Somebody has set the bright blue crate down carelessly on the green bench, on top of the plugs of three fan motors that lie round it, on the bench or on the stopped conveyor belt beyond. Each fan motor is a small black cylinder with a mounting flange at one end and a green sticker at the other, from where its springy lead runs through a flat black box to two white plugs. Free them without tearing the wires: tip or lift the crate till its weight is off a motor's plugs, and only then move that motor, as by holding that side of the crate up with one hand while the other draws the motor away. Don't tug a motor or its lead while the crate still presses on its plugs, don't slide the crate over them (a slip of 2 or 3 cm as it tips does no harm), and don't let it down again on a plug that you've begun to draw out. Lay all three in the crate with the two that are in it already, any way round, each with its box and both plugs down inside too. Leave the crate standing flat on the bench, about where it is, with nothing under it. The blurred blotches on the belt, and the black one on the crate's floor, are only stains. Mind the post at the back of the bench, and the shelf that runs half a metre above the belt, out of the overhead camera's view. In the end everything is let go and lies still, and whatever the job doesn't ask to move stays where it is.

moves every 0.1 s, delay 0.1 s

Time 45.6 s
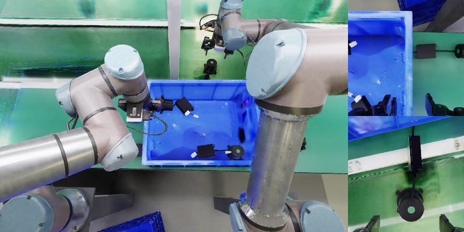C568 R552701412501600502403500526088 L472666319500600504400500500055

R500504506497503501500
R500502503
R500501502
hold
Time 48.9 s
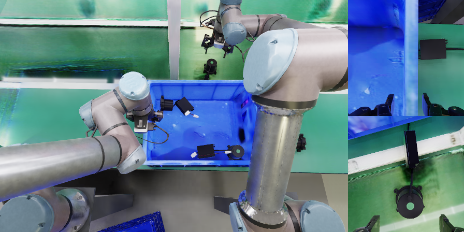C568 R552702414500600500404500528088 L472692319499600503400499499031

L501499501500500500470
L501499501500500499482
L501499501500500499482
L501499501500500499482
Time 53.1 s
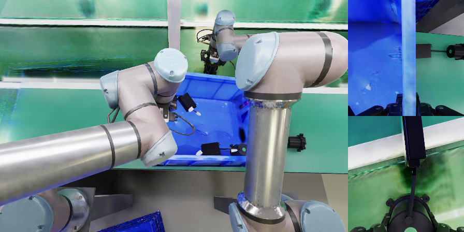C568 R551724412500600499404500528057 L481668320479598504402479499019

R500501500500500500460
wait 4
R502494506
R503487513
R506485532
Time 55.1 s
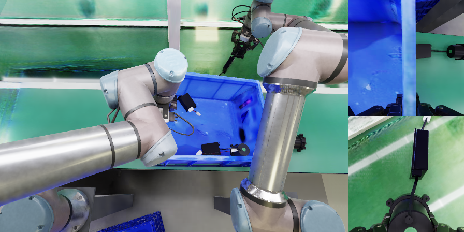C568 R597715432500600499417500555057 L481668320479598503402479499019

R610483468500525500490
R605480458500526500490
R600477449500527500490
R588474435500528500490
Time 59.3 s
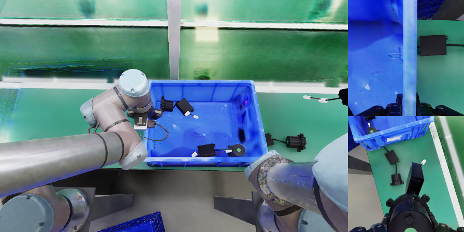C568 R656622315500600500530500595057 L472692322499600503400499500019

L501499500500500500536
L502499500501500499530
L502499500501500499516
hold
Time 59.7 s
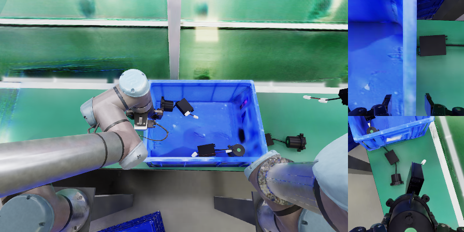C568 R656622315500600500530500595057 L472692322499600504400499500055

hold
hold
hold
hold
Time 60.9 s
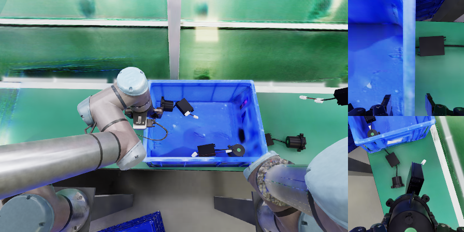C568 R649622315500600500530500595057 L471685322499600504400499499055

R399500497 L465427486499470499500
R392500497 L453443482499460499500
R388501496 L445459478499453499500
R387503497 L440477476498450499500
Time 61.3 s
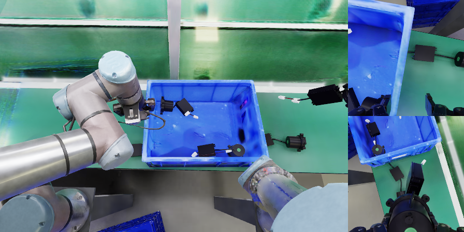C568 R625622315500600500530500595057 L463669319499600503404500473055

R386505498 L437490475498448499500
R387509501 L436503474498448499534
R387512503 L435512473498447499534
R388517507 L434527471498447499534
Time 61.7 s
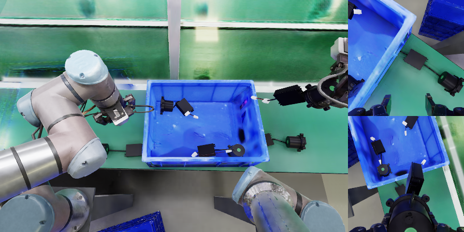C568 R597624315500600500530500595057 L448667313499600501424500435055

R388521509 L433538469498447500534
R389526512 L434554468497449500524
R390530514 L435567467497451500510
R390532516 L438573468497455500500
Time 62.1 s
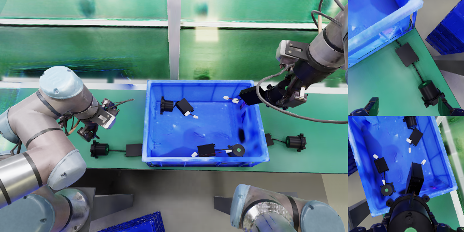C568 R574628318500600500530500595057 L433675307499600499453499412088

R391533516 L441576469497458501500
R391535517 L451566473497465501500
R392535518 L459555478498471501500
R401548516 L472537484498480500500
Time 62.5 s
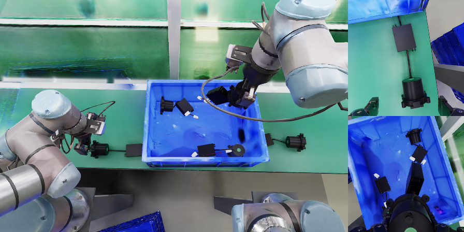C568 R545637323500600499530501595057 L418695299499600496490496401088

R411560514 L483523490499488500500
R440578508 L491512494499493500500
R467591503 L496506497500497500500
R503595494 L498503499
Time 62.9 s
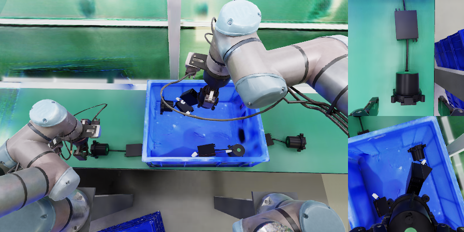C568 R526652326500600500530500595057 L414700297500600495500495400088

R531593487 L499502499
R553586482
R568580478
R568578478
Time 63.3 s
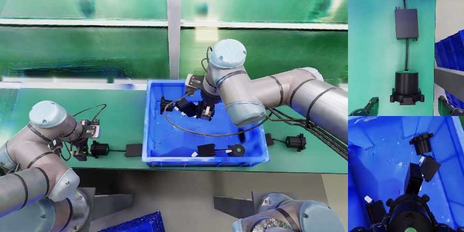C568 R532672324500600500530500595057 L414700297500600495501495400088

R564578479
R555579482
R546581484
R534577489
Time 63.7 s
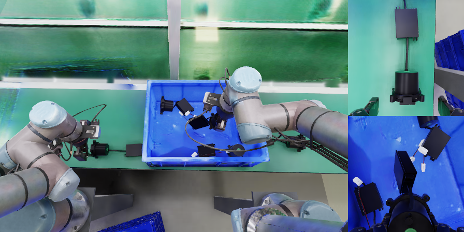C568 R547691319500600500530500595057 L414700297500600495501495400088

R523573492
R514561495
R507550497
R504534498
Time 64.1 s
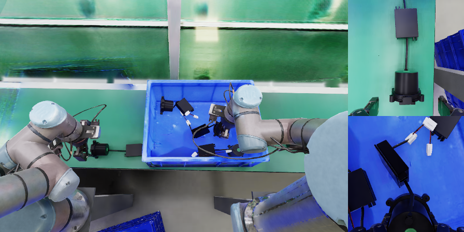C568 R554709317500600500530500595057 L414700297500600495501495400088

R502521499
R501512499
R500506500
R500503500
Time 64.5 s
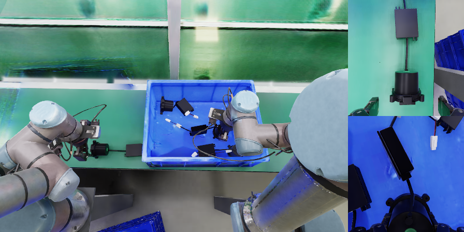C568 R555715316500600500530500595057 L414700297500600495500495400088

hold
hold
hold
hold
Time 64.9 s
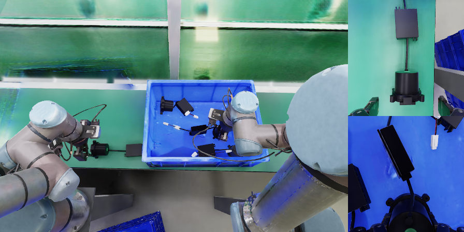C568 R555716316500600500530500595057 L414700297500600495500495400088

hold
R500499500500500500519
R500499500500500500519
R500499500500500500519
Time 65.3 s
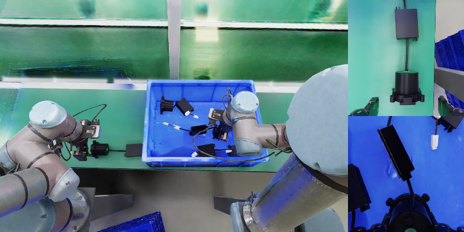C568 R555716316500600500530500595057 L414700297500600496500496400088

R500499500500500500519
R500500500500500500516
hold
hold
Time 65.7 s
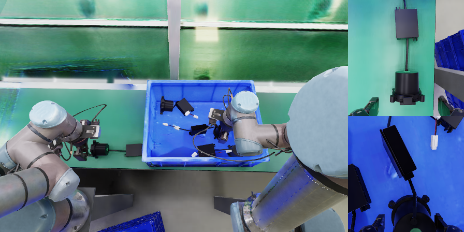C568 R555715316500600500530500595076 L414700297500600496500496400088

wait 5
R500488500
R500476500
R500452500
R500432501
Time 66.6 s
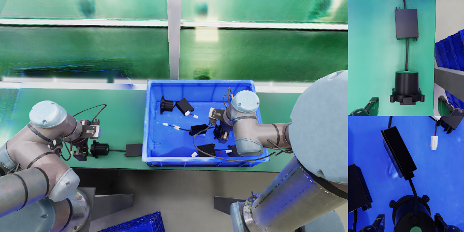C568 R555712316500600500530500595076 L414700297500600496500496400088

R500414501
R500402500
R492397500500494500500
R484394500500489500500
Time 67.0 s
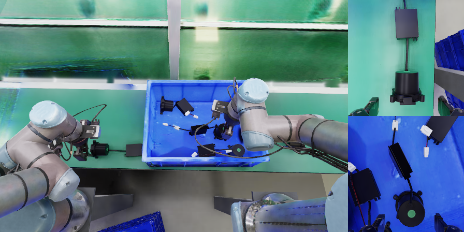C568 R555695317500600500530500595076 L414700297500600496500496400088

R465408500500477500479
R449422501500467500479
R436444502500458501479
R428463503500453501490
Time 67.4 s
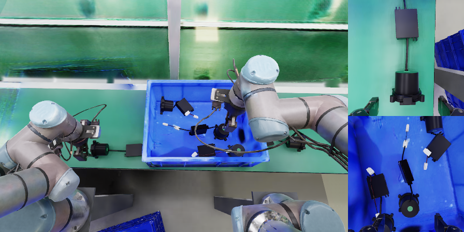C568 R546671317500600499510501599063 L414700297500600495500495400088

R424478503500450501492
R422488503500449501500
R421494503500448501500
R421497503500448501500
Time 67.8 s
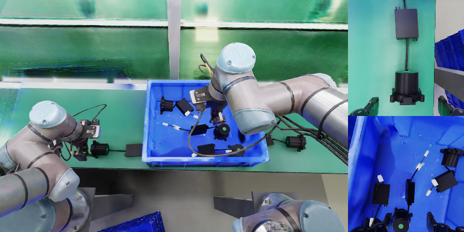C568 R530666318499600499474501597055 L414700297500600495500495400088

R420498504500448501500
R420498504500448501500
R420499504499448501500
R420499503499448501500
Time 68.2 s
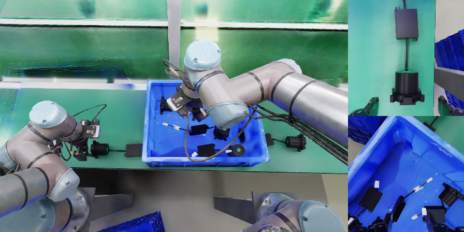C568 R509666320499600499432500573055 L414700297500600495500495400088

R420499503499448501500
R420499503499448501500
R423499503500450501500
R426499503500451501500
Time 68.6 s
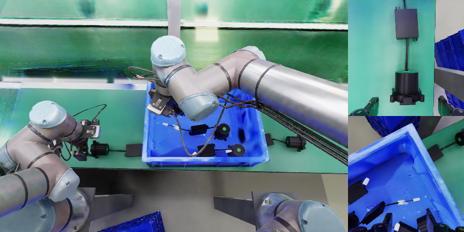C568 R490666321499600497407500538055 L414700297500600495500495400088

R438499502500459501500
R449499502500466501500
R465499501500477501500
R478499500500486501500
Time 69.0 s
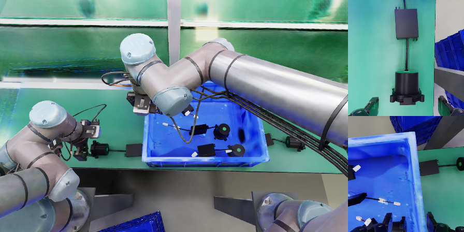C568 R477666322499600497400499509055 L414700297500600495500495400088

R488499500500492500500
R494499500500496500500
R497499499
hold
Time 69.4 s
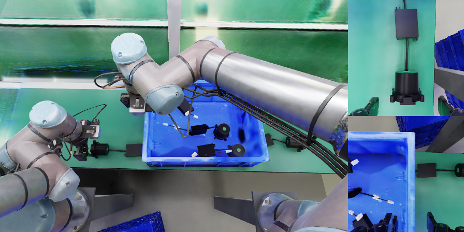C568 R473666322499600497400499499055 L414700297500600495500495400088

hold
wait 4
R499510501
R498520502499501500500
R496535503
